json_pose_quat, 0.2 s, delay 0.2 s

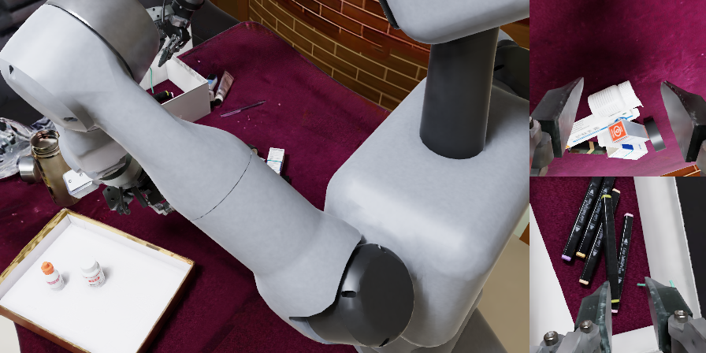R 743 -188 153, 39 29 -87, 92 -21 34, 27. L 456 69 94, 7 -44 -89, 88 -39 26, 55. Camera -109 495 899, 41 -53 -74, -79 -61 0
{"right": {"position": [0.743, -0.188, 0.153], "rotation": [0.018, 0.735, 0.630, 0.251], "gripper": 0.027}, "left": {"position": [0.456, 0.069, 0.094], "rotation": [0.213, 0.829, 0.509, -0.088], "gripper": 0.055}}

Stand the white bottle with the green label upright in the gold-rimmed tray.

{"right": {"position": [0.742, -0.188, 0.153]}, "left": {"position": [0.464, 0.023, 0.096], "rotation": [0.129, 0.944, 0.291, -0.091], "gripper": 0.050}}
